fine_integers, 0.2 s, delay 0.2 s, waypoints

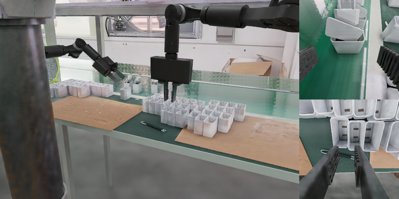R 332 -334 103, 0 1 -100, -7 -100 -1, 21. L 623 75 67, 15 -75 -65, -98 -20 0, 80. Camera -427 -634 366, 85 43 -32, 45 -89 0
33189,-33423,10328,-31335,1095,-50,2139,62313,7527,6729,18969,-15524,8807,7997

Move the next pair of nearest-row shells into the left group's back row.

34655,-33507,8117,-31341,1156,-21,2096,62324,7562,6724,18975,-15432,8786,7998
